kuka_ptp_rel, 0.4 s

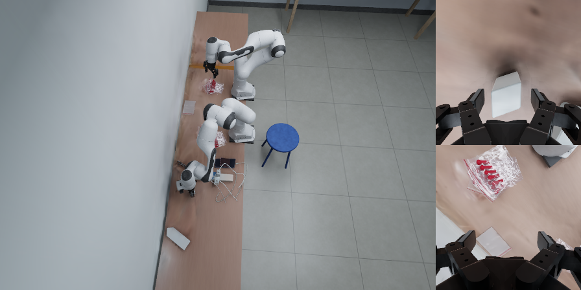R joints 8 -62 6 -165 9 107 94, 247 -141 313, 6 7 -100, -76 65 0, 85. L joints 54 34 5 -110 -5 143 -2, 322 755 50, 0 0 -100, 32 -95 0, 63. Camera 86 1319 1936, 3 -45 -89, -100 -7 0

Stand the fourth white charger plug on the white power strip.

L: PTP_REL {A1 0.07, A2 0.17, A3 -0.02, A4 0.06, A5 -0.01, A6 0.09, A7 0.07}
L: GRIP(63.0)
